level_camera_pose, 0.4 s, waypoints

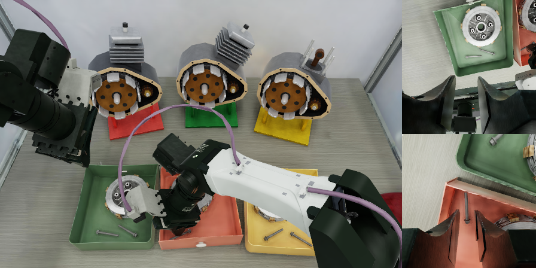R -58 650 225, -48 84 -26, -36 8 93, 18. L -231 458 293, 8 93 37, 98 0 -21, 30. Camera 709, 0 80 60, 100 0 0
R486662306452584474464508593018 L442614323508593537598500479030

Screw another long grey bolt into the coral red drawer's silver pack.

R487666304456585473463510592018 L442614323508593537598500479031
